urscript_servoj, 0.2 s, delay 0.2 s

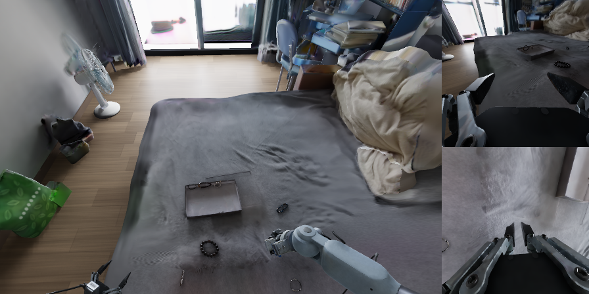R joints 79 37 -121 117 34 -16 -42, 442 -202 87, 27 21 -94, 89 33 33, 15. L joints 119 -64 -97 -117 -48 17 59, 301 442 154, 88 -39 -26, -39 -92 2, 101. Camera 151 24 1113, 64 2 -76, 3 -100 0
servoj([1.3855, 0.6483, -2.1059, 2.0468, 0.6010, -0.2869, -0.7416]) # right
rq_move(216) # right
servoj([2.0708, -1.1188, -1.7001, -2.0427, -0.8409, 0.2883, 1.0237]) # left
rq_move(0) # left

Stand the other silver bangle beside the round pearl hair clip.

servoj([1.5376, 0.5120, -2.2470, 2.1309, 0.5127, -0.3646, -0.9993]) # right
rq_move(215) # right
